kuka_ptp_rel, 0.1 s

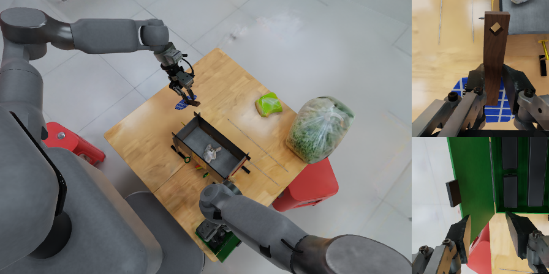R joints 51 58 -118 130 -16 -5 -59, 271 -220 185, 7 -28 -96, -4 96 -28, 41. L joints -19 -29 69 -83 -35 6 59, 484 246 218, 3 -52 -85, -100 -3 -2, 20. Camera 171 -177 1111, 26 28 -93, 73 -68 0

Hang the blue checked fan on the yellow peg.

R: PTP_REL {A1 -1.67, A2 0.60, A3 0.09, A4 -1.76, A5 -0.16, A6 0.09, A7 0.81}
R: GRIP(42.1)
L: PTP_REL {A1 0.94, A2 0.78, A3 -0.15, A4 0.28, A5 -1.05, A6 -1.75, A7 -0.06}
L: GRIP(0.0)
